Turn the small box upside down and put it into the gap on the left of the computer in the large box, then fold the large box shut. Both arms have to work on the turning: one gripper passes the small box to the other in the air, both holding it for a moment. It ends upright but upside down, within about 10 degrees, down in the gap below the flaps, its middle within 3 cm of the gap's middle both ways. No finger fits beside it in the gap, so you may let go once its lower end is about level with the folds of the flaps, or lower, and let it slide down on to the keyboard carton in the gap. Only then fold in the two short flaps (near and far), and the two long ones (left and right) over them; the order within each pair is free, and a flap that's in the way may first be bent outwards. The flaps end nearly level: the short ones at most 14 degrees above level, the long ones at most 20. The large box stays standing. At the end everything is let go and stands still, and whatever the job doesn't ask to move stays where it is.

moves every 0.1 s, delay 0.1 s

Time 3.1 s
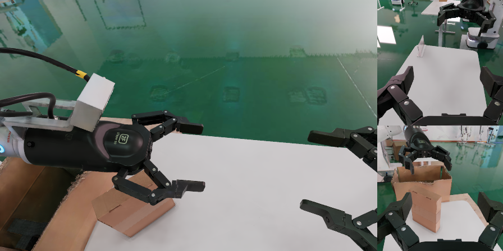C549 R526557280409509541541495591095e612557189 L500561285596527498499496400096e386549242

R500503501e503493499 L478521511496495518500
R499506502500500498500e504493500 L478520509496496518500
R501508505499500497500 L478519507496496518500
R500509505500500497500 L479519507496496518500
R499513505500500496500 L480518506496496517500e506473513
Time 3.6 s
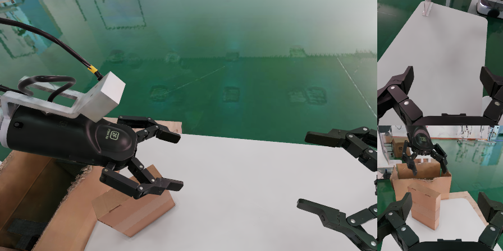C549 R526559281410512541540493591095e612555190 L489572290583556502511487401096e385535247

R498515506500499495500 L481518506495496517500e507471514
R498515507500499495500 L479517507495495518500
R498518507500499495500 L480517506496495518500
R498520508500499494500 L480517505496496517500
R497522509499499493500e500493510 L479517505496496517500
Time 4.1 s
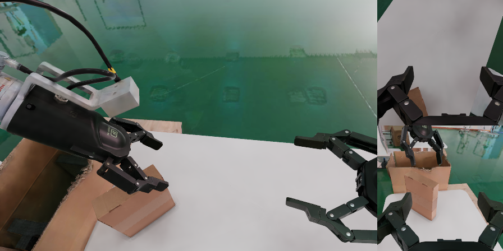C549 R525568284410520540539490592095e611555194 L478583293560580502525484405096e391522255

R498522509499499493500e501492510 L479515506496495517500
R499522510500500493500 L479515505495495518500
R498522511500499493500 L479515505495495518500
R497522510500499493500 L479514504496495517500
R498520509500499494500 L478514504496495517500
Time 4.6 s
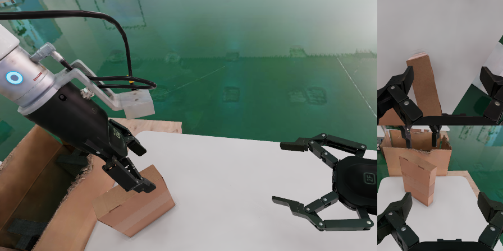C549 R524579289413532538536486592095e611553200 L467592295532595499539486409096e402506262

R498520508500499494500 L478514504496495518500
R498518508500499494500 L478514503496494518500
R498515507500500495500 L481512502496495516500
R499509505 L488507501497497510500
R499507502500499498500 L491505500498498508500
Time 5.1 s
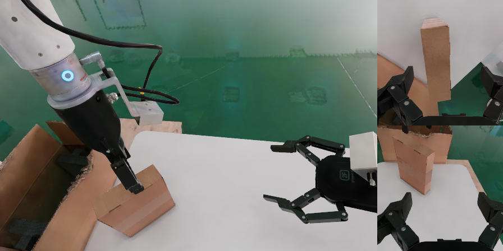C549 R524588293416540538534483593095e609552204 L455599297504600494552493415096e419497267

R499507502499499498500e500495505 L490506501498497508500
R499506502499500498500 L492506500498498507500
R500503503 L493505500498498506500e520492502
R501503502501500499500 L495503499499499504500e516491500
R501503502500500498500 L497502502500499504500
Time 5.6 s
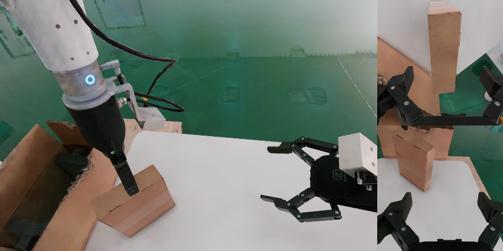C549 R523591294417542537532483593095e609551206 L450602297491599491556497417096e429494269

R500504502 L496503501499499504500
R499504502 L494504499498498505500
R499505502500499499500 L492504499499498505500e518496501
R499504501 L496502500500499503500e512494499
L501499501
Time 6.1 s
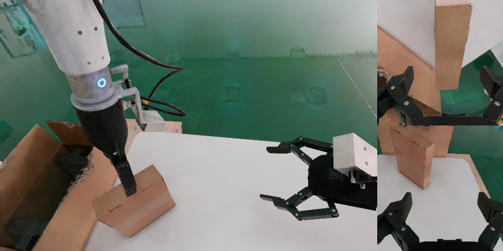C549 R523593295418544536532483593095e608551207 L447603297484598489558500419096e435493270

L502500501
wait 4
L500510498499501500494
L499520497499501500494
L496529494500501500486
L494533494500500500489
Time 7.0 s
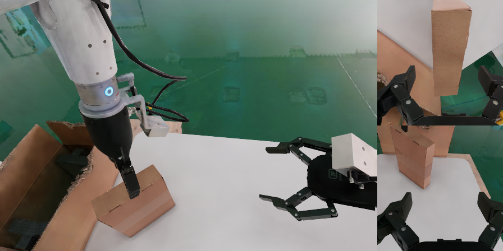C549 R523593295418544536531483593095e608551207 L448609297484598489558500418089e435494271

L496523496500500500493e498504501
L497517498500500501489e501501501
L499517498500501500490
L498512497500501500460
L497504499500500501460
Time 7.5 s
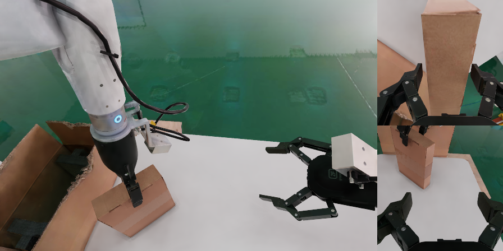C549 R523593295418544536531483593095e608551207 L447620295484598489557500418067e433497272

L498500501500500500460
L499500501500500500460
L499500500500500500460
L499500500500500500460
L499500500500500500460
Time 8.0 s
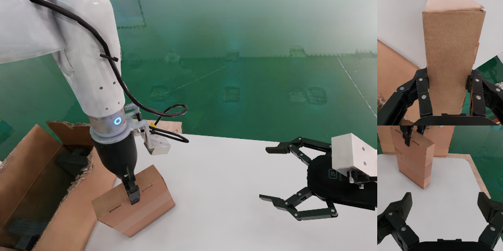C549 R523593295418544536531483593095e608551207 L447620295484598489557500418046e433498272

L499500500500500500460
L499490500
L499481500
L502467501
L505459502501501499490
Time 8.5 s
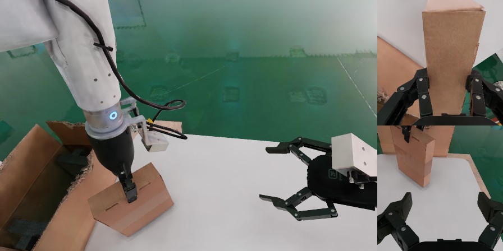C549 R523593295418544536531483593095e608551207 L446615295484598489557500418045e433495270

L511464504503505497490
L515473505503507496490
L521481506504510494490
L525485508505512492490e494483489
L527487510505514491490e492484489
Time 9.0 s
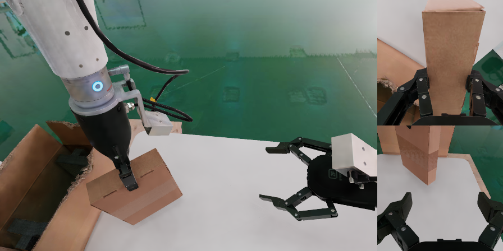C549 R523593295418544536531483593095e608551207 L452602296489599494548500412045e432487267

L528486510506514492490
L529487509506515492490
L528487510505516491490
L525489509505516492490
L525489508505516492490
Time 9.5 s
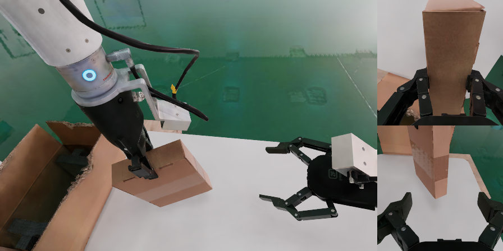C549 R523593295418544536531483593095e608551207 L468595301506600505518504402045e426482262

L525489507505516492490
L524490508505516492490
L523492506505516493490
L520493505504513494490
L514495504502509495490
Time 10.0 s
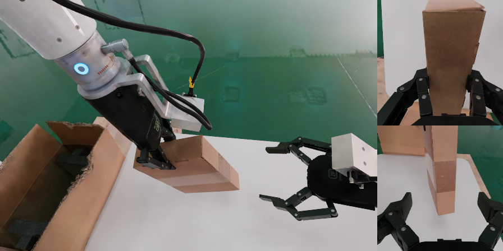C549 R523593295418544536531483593095e608551207 L481591304521597509489511401045e420484262

L511495504502507496490
L511496502502507497490
L511496502502507497490
L509496502501506497490
L507496502501503497490
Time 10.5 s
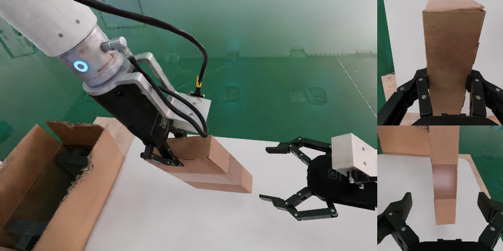C549 R523593295418544536531483593095e608551207 L485589304527596509476515404045e419486262

L507497501501503498490
L508497501501505498490
L508497502501505498490
L505498500500503498490
L503499499
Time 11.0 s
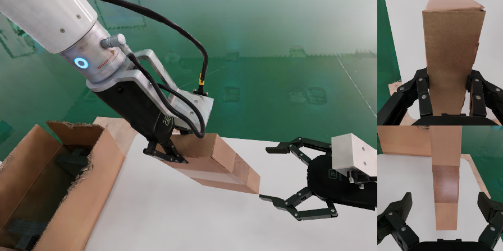C549 R523593295418544536531483593095e608551207 L489588305531595508469518407045e418488263

L501498499
L501498500
L501498500
L502498500
hold
hold
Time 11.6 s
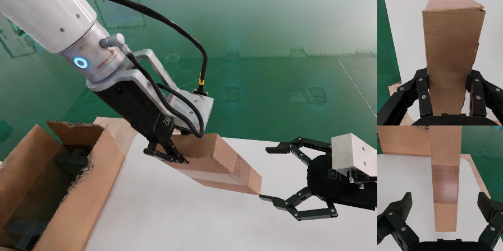C549 R523593295418544536531483593095e608551208 L489588305532594507469518407045e418488263

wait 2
R495503503
R490507505
R482512507500500500494
R477516508500500500494
R476516509500500500486
R477515509500500500489
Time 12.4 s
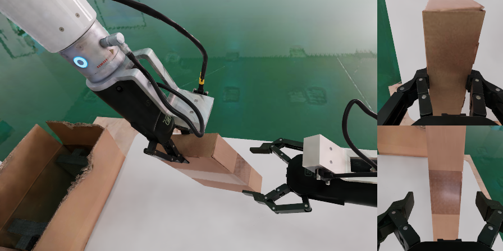C549 R515597299418544536532482593088e605555210 L489588305532594507469518407045e418488263

R482512507500500500483
R487509504500500500489
R494505502500500500460
R498502500499500500460
R500501500499500500460
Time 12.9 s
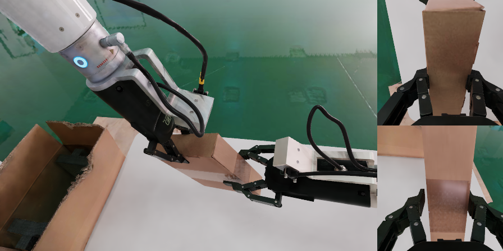C549 R509602302418544537532482593055e602558213 L489588305532594507469518407045e418488263

R500501499500500500460
R500501499500500500460
R500501499500500500460
R500501499500500500460
L501500500500500500516
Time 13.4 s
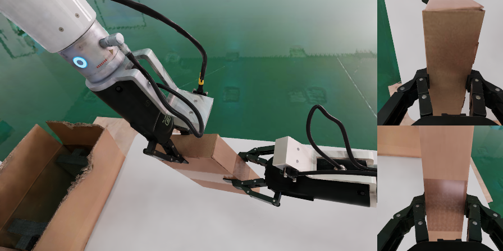C549 R509602302418544537532482593047e602558213 L489588305532594507468518407045e418488263

L501500500500500500516
L500500500500500500514
L498501500
L498501500
L498501499
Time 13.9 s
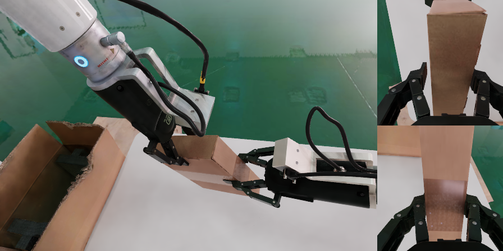C549 R509602301418544536532482593046e602558213 L490588305532594508469518407060e418488263

L498501499
L496495499500500501535
L494488498500500501535
R502491499503497500490 L494480498500500499524
R503483497506494501490 L493476496500500497507
R505474497508493502490 L492480495500500494500
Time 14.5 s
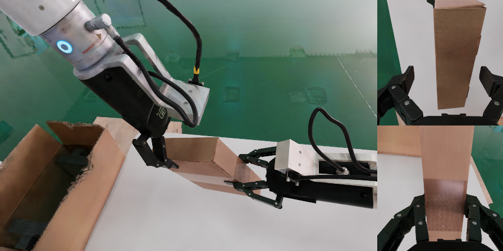C549 R509601300417544535528479594046e602557214 L487582305533594508469518407095e417487261

R504471494509491502490 L493485495500500492500
R504473495508492501490 L493489493500500490500
R503476496506493501490 L495490493500500488500
R500486497488503506490 L494490494499500486500
R498495498469512511490 L493490494500500484500
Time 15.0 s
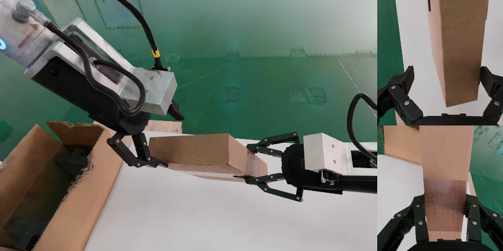C549 R512589298412538529519472594046e602553218 L484574302548587507471524407095e403491256

R500501500460517513490 L493491492499500484500e465522480
R501499502454520514490 L494491492499500484500e471521480
R500498501453520514490 L494489493499499484500
R501498503457520514490 L493490493499499485500
R502499503475512508490 L495494495499499491500
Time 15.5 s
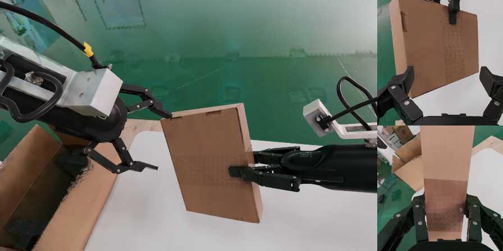C549 R511588297412537529546553571047e603550218 L481569298571571506477531408095e388502247

R501500501477510507490e503492500 L496495496499499493500
R500499501470513509490 L497494495500501492500
R501498502471513509490 L495495495499500491500
R501498502485507505490 L498497496499499495500
R501499502478510507490 L498497497499500495500
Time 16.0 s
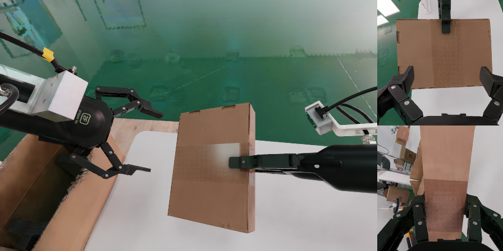C549 R511588297412538529545585527047e604547217 L480566296580560505481533407095e382509243

R501500502462517512490 L498495496500501493500
R501499502473512509490 L497498497499499495500
R501499502471513509490 L498498497499499496500
R501498502457519513490 L499497497500500496500
R501499501453520514490 L498499498
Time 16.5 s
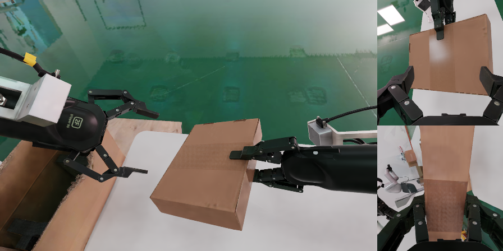C549 R511589297412538530525589461046e605545217 L479564295585553505484534407095e380512241

R501498502454520515490
R501499503458519513490
R501499502461517512490
R500498501480509507490
R501499502497502501490
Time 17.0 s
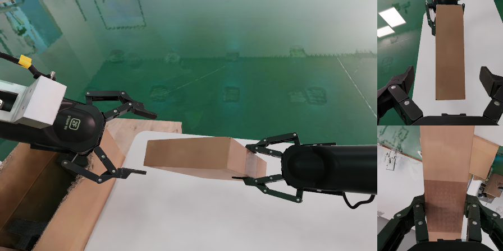C549 R511588297412538529485535408046e606542217 L478564294585552505485534407095e380513240

R501499502
hold
hold
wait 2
L508504500500500500495
L516509500500500500495
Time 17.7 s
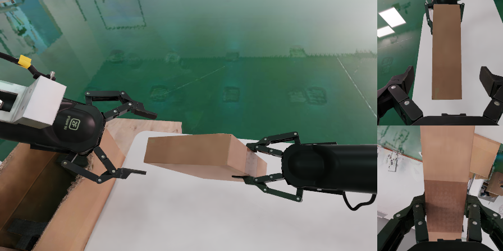C549 R511588297412538529484534407047e606541217 L479564294585552505485534407094e380513241

L525514500499500500486
L530518501499500500489
L520512500500501500493
L513508499500500500489
L515509500500500500490
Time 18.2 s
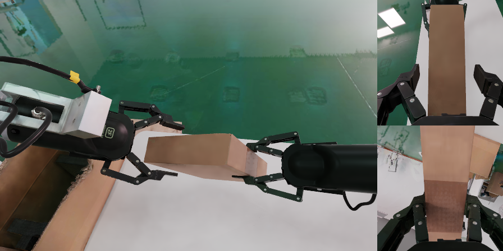C549 R511588297412538529484534407047e606541217 L489570294586552505485534407080e381514242

L510507499500500500460
L504503499500500500460
L501500500500500500460
L500500500500500501460
L500501500500500501460
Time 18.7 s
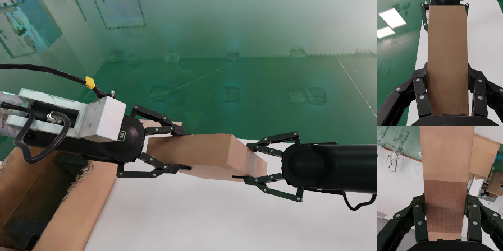C549 R511588297412538529484534407047e606541217 L492572294586551505485534407052e381515243

L501501500500500500460
R501500500500500500515
R500500500500500500515
R500500500500500500512
hold
